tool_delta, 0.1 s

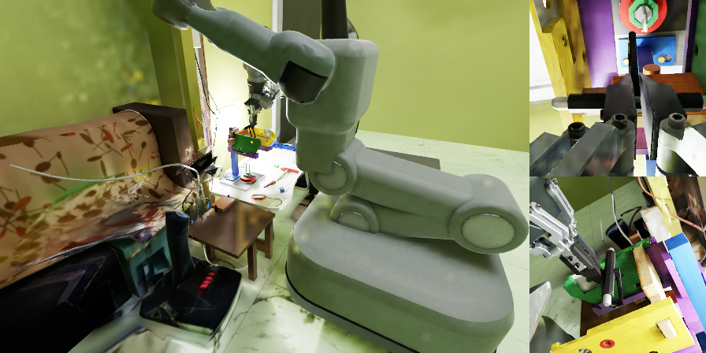R -47 250 1152, -47 26 -84, -75 40 54, 101. L -54 304 1038, -11 99 12, -59 3 -80, 6. Camera 567, 0 46 89, 100 1 0

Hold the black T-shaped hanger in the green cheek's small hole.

R500500500500500500501 L498503505497502497494
